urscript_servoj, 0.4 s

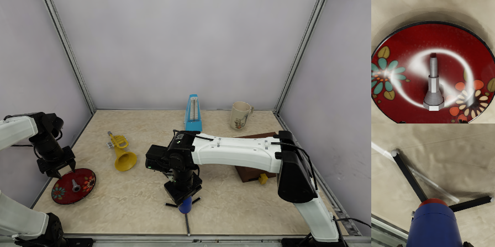R joints 73 128 116 -79 0 35, 126 11 90, -2 -2 -100, 61 -79 0, 47. L joints 12 81 58 -66 0 -30, 224 450 90, 0 0 -100, 68 -74 0, 37. Camera -170 7 659, 77 0 -64, 0 -100 0
servoj([1.2706, 2.2345, 2.0298, -1.3854, -0.0026, 0.6139]) # right
rq_move(129) # right
servoj([0.2176, 1.4221, 1.0110, -1.1582, -0.0005, -0.5248]) # left
rq_move(156) # left

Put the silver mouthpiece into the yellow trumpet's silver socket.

servoj([1.2700, 2.2288, 1.9714, -1.3232, -0.0050, 0.6134]) # right
rq_move(250) # right
rq_move(157) # left
